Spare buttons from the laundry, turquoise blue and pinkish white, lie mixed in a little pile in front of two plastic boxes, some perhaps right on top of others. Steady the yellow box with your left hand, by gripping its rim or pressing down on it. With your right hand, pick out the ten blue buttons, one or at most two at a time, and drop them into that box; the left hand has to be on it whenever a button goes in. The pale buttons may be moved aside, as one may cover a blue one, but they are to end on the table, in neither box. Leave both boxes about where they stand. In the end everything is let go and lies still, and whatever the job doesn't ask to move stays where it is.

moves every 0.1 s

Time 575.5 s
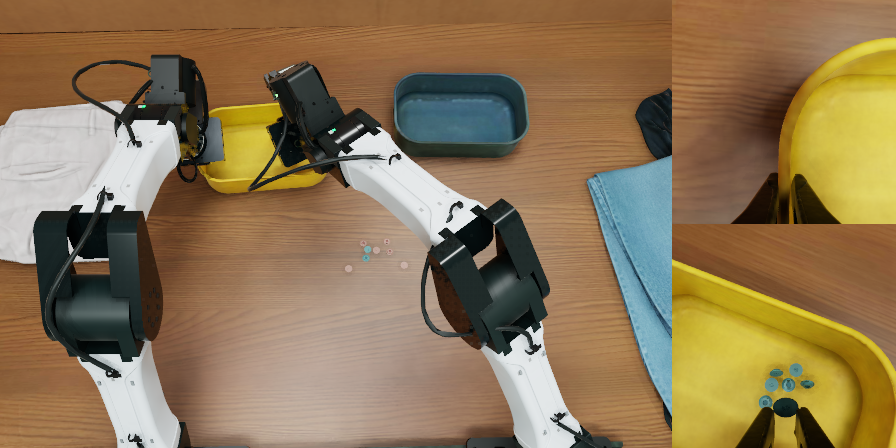C570 R486710367468578553588504548010 L448718363496593537599500511004

R508517504498500503500
R505514501497499502500
R502508500
R501506501
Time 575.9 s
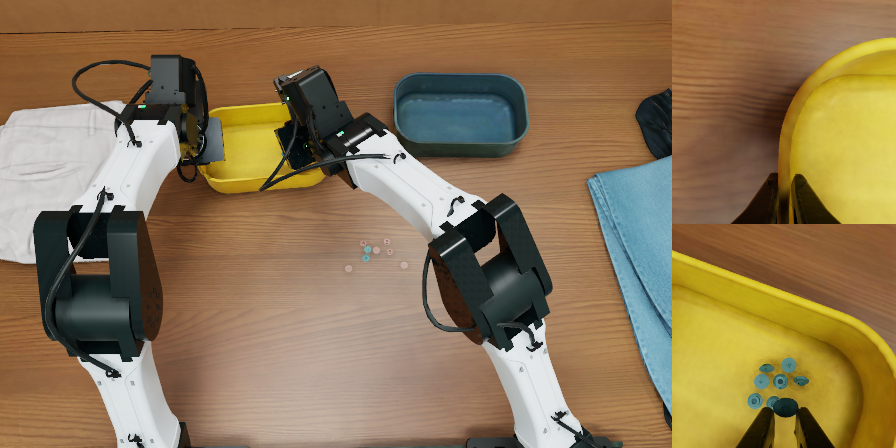C570 R487714367466579551587507548010 L448718363496593537599500511004

R502504502
R503503502
R503502502
R503502502
R503502502
R503502502
R503502502
R503501502
R503501502
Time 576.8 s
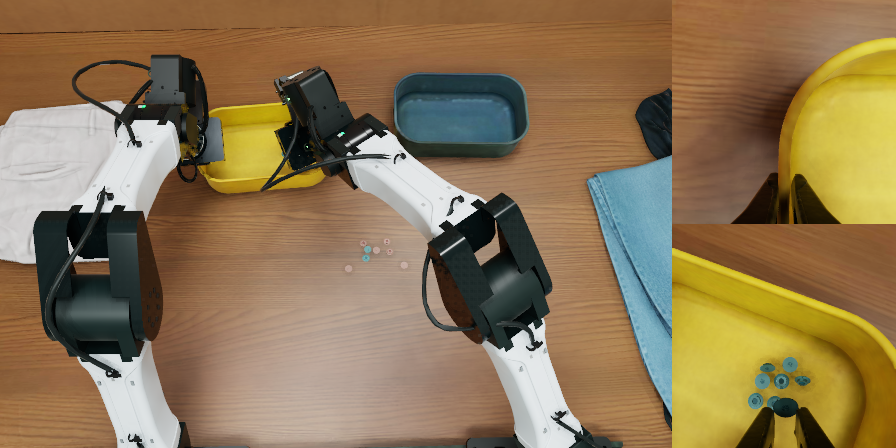C570 R487714367465579551587507549010 L448718363496593537599500511004

R502501502
R502501501
R501501501
R501501501
R501501501
R501501501
R501501501
R501501501
R501501501
R501501501
R501501501
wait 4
R500500501500500500514
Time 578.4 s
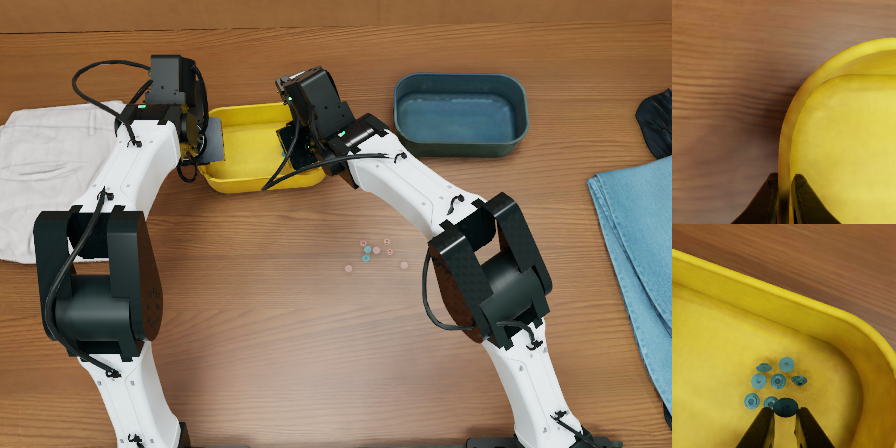C570 R488715368465579551587507548012 L448718363496593537599500511004

R500500501500500500509
R499478502504500503500
R498457503507499505500
R506448486502505503500
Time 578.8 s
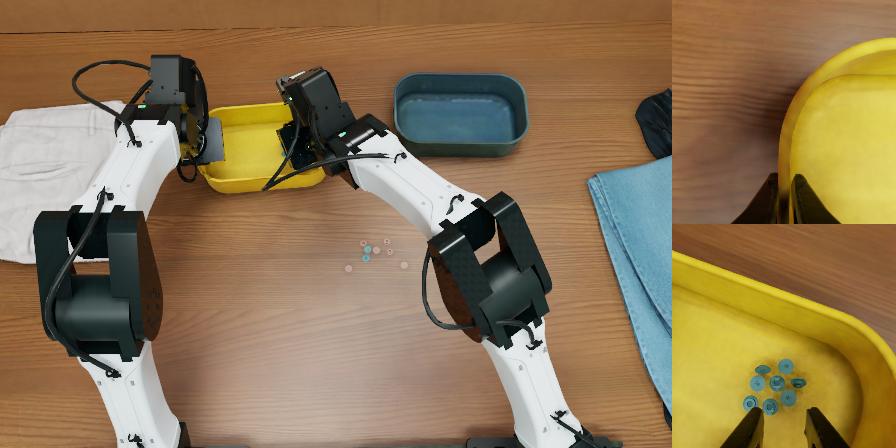C570 R488715367465579551587507548019 L448718363496593537599500511004

R514438469498510502500
R522442451491519500500
R525452442488526499500
R524471434484531498500
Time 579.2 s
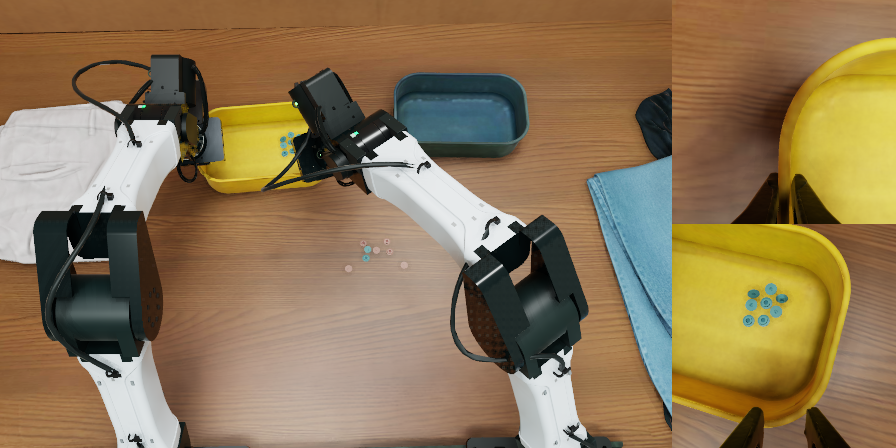C570 R497705351478589541594508532019 L448718363496593537599500511004

R525485432482534497500
R527489433481536496500
R528488435482537496500
R526498444484534497500
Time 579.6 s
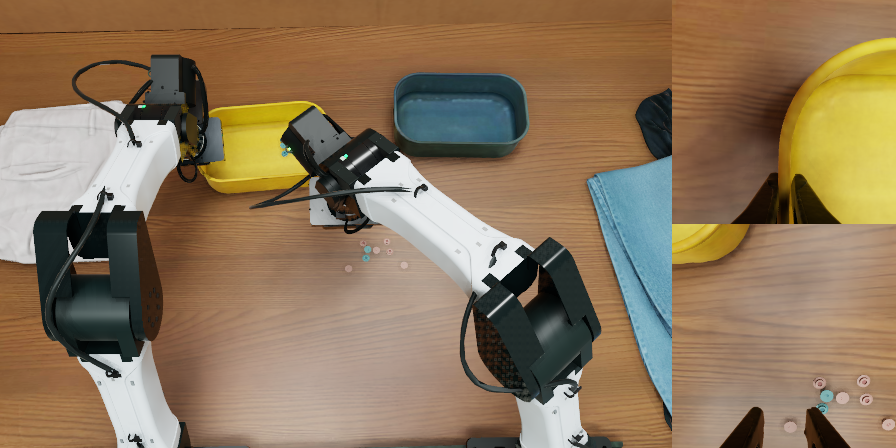C570 R508708328500598517600501499019 L448718363496593537599500511004

R524511451485531498500
R517523468488521500500
R510528482490513502500
R504522493494507503500
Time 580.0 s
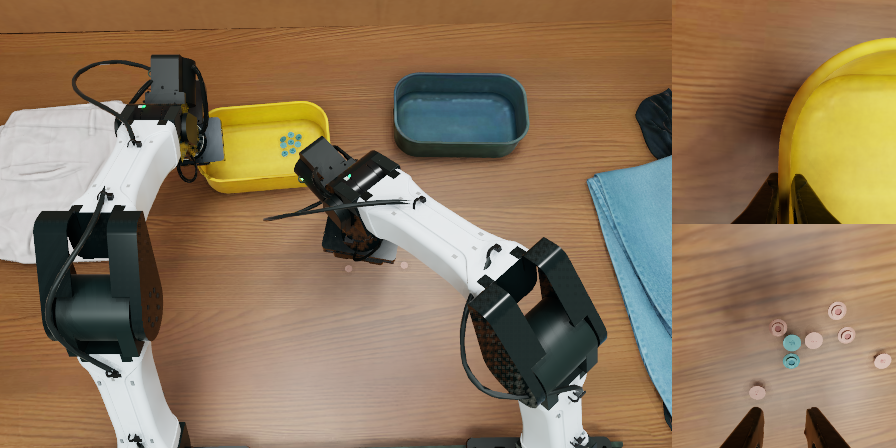C570 R513716318505600504598496480019 L448718363496593537599500511004

R504521499495505502500
R504517497496503501500
R502512497497502501500
R501505498
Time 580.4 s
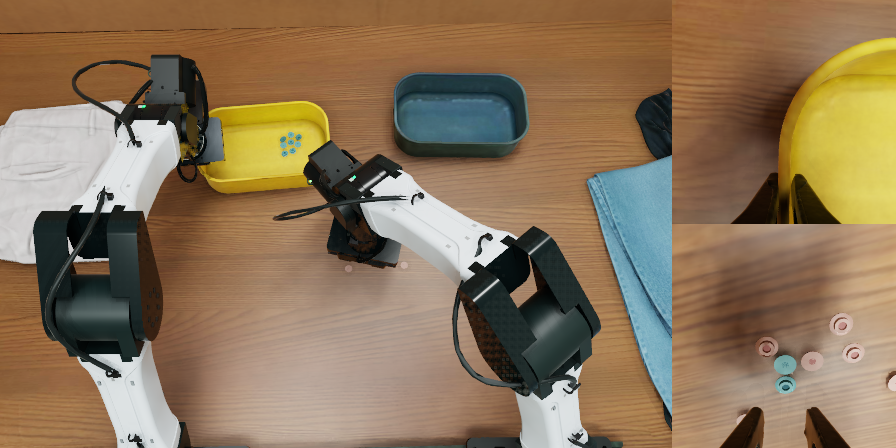C570 R515723318503600500597497477019 L448718363496593537599500511004

R501503499
hold
hold
hold
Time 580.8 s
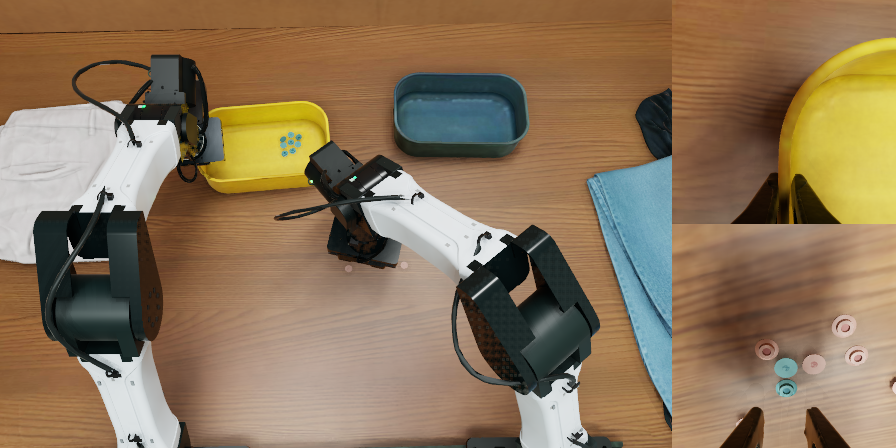C570 R515724317502600499597498477019 L448718363496593537599500511004

hold
R501504500499505500500
R501508501499510501500
R501511501499509501500
R501511499499506500500
